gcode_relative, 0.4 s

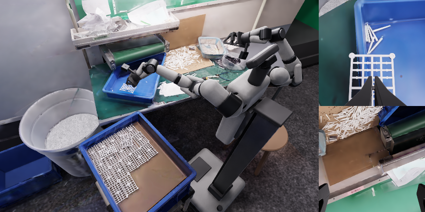R 278 -251 403, 79 0 -61, 29 88 37, 89. L 614 279 166, 61 36 -70, 52 -86 1, 3. Camera -212 714 983, 50 -43 -75, -65 -76 0

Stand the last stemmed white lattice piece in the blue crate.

T1 G91 G1 X0.0 Y0.0 Z0.0 A0.0 B0.0 C0.0 S89.4
T2 G91 G1 X-45.2 Y40.2 Z-2.9 A0.6 B-0.1 C-0.2 S0.0
